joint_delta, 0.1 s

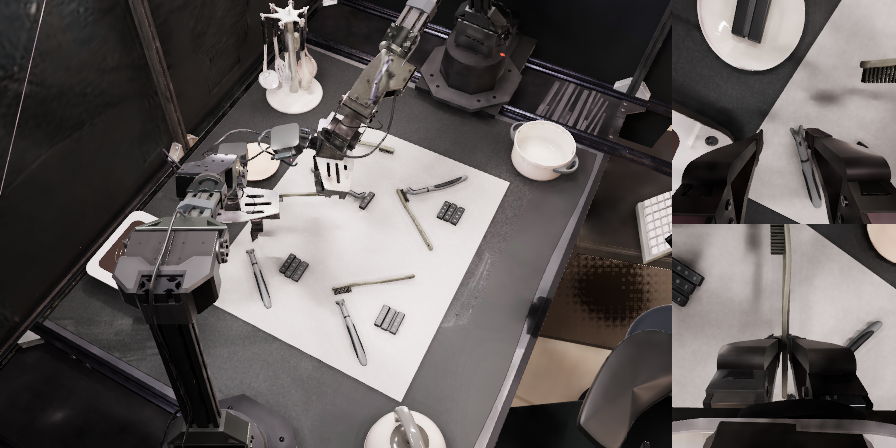R joints -6 22 2 -18 57 59, 110 -3 80, 26 14 -95, 55 -84 2, 3. L joints 29 13 23 3 48 -8, 201 131 45, 6 -6 -100, -84 -54 -1, 36. Camera -244 589 989, 27 -49 -83, -88 -48 0

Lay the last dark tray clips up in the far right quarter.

R500464546501475487497 L518568381497597563502
